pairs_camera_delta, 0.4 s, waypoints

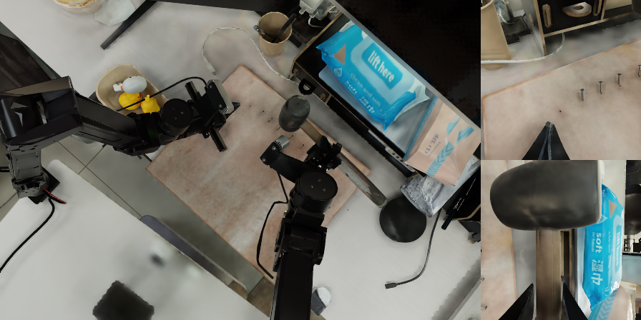R 159 -30 898, 28 -70 66, 40 -54 -74, 20. L -14 -120 1022, 81 -34 49, 46 88 -15, 1. Camera 1022, 0 -18 -98

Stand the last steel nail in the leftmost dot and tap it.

R: position x=+0 y=+0 z=+0 grip=-20 | L: position x=+1 y=-1 z=-2 rotation rx=+0.3 ry=+1.0 rz=-0.4 grip=-1
